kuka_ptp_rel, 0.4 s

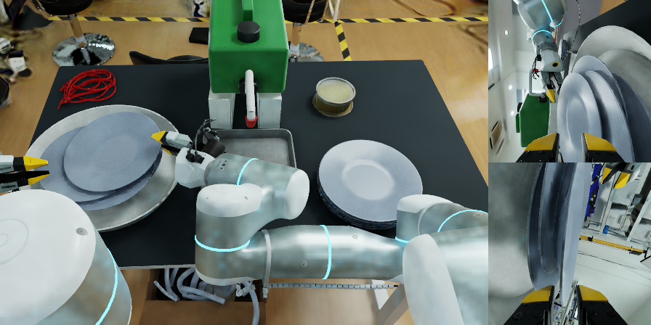R joints -15 53 -79 105 -17 128 -131, 733 222 98, 50 82 -28, -6 36 93, 24. L joints 87 103 44 92 5 18 130, 638 469 114, 39 -89 -22, -14 18 -97, 23. Camera 57 38 845, 63 -2 -78, -2 -100 1

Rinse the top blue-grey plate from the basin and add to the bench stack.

R: PTP_REL {A1 0.79, A2 -0.26, A3 -0.29, A4 -0.89, A5 0.27, A6 -0.25, A7 -0.12}
R: GRIP(24.0)
L: GRIP(23.8)
